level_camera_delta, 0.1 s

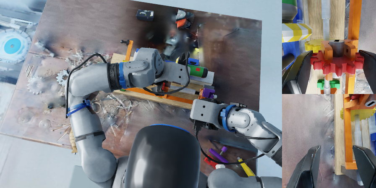R 151 719 185, -55 76 34, 22 -26 94, 43. L 68 727 271, 31 95 0, -22 7 -97, 60. Camera 859, 0 95 31, 100 0 0

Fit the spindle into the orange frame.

R500500500500500500499 L501504501500500500486
